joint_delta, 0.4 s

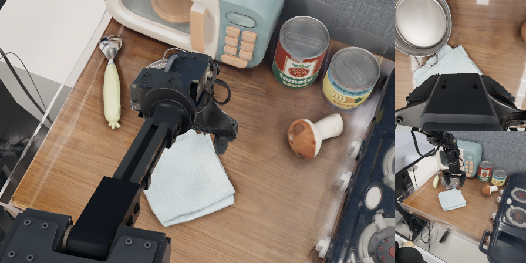R joints 12 21 12 1 59 1, 335 60 78, 0 -6 -100, 13 -99 6, 51. Camera 61 -58 770, 37 16 -91, 39 -92 0

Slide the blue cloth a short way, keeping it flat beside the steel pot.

R501488575540429545500
